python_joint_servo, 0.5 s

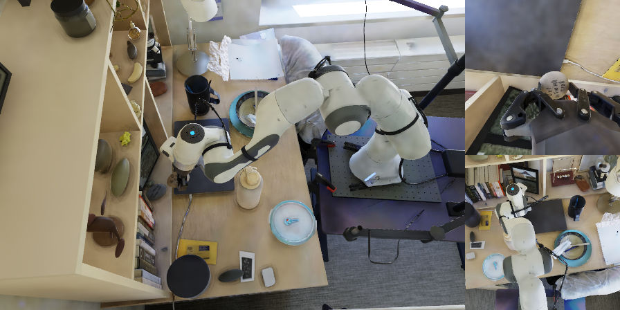R joints 8 45 4 -82 -6 142 -1, 777 149 104, 25 4 -97, -24 97 -2, 71. Camera 550 603 1231, 2 -45 -89, -100 -6 1
arm.servo_j([0.137, 0.789, 0.069, -1.439, -0.109, 2.484, -0.013])
arm.gripper.move(0.071)

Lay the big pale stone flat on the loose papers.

arm.servo_j([0.076, 0.622, 0.050, -1.676, -0.078, 2.558, 0.028])
arm.gripper.move(0.031)
